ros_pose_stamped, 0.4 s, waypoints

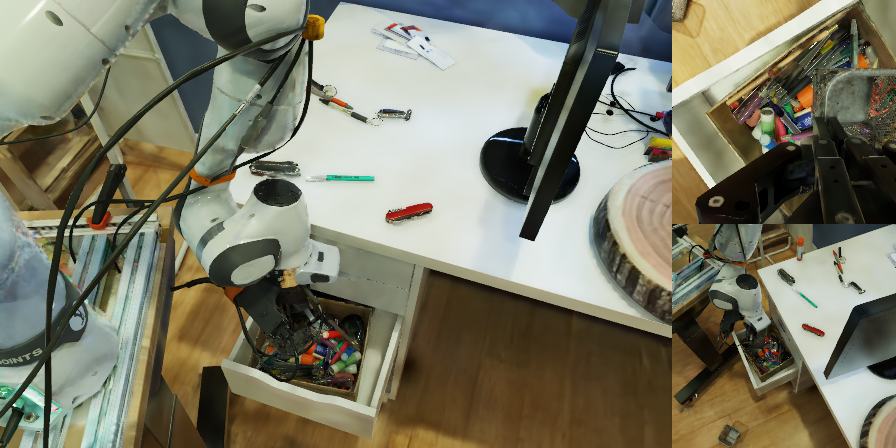R 288 169 -164, 2 -10 -100, -62 78 -9, 5. Camera 336 -319 749, 4 62 -78, 100 -6 0
pose: {position: {x: 0.2883, y: 0.1689, z: -0.1638}, orientation: {x: 0.330, y: -0.943, z: 0.049, w: 0.007}}
gripper: {position: 0.0052}

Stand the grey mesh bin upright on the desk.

pose: {position: {x: 0.2790, y: 0.1678, z: 0.0377}, orientation: {x: 0.329, y: -0.944, z: 0.030, w: 0.020}}
gripper: {position: 0.0005}
